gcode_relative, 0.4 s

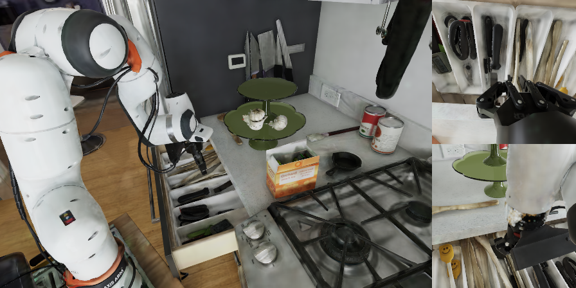R 456 172 -61, 11 -7 -99, 38 93 -2, 31. Camera 44 -484 584, 50 66 -56, 75 -66 -11

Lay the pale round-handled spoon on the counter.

G91 G1 X-0.3 Y-1.1 Z-14.5 A-0.1 B0.2 C-0.3 S30.3
